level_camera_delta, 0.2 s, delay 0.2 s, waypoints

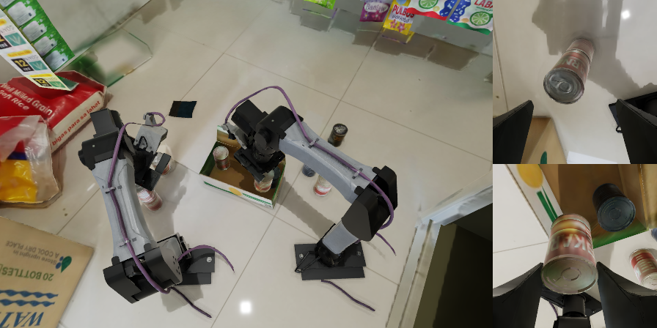R 38 719 365, -18 97 15, 69 1 72, 53. L -301 686 340, -2 92 38, 90 18 -40, 83. Camera 900, -1 88 48, 100 2 0

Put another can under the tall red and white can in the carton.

R498497499502503500486 L485507491497500502499
